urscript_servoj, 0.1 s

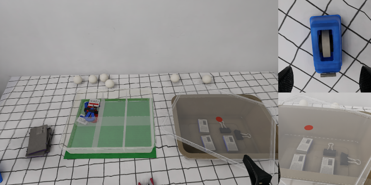R joints 5 0 3 4 19 -6, 177 -274 145, 94 10 -33, 12 -99 3, 100. L joints 47 84 -50 -4 54 11, 186 485 114, 8 8 -99, 61 -79 -2, 66. Camera 13 18 546, 69 2 -73, 0 -100 -3
servoj([0.0819, -0.0050, 0.0578, 0.0747, 0.3403, -0.1072]) # right
rq_move(0) # right
servoj([0.8183, 1.4677, -0.8713, -0.0697, 0.9489, 0.1934]) # left
rq_move(85) # left

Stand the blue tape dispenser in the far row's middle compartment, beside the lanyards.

servoj([0.8249, 1.4989, -0.8447, -0.0864, 0.9037, 0.1861]) # left
rq_move(84) # left
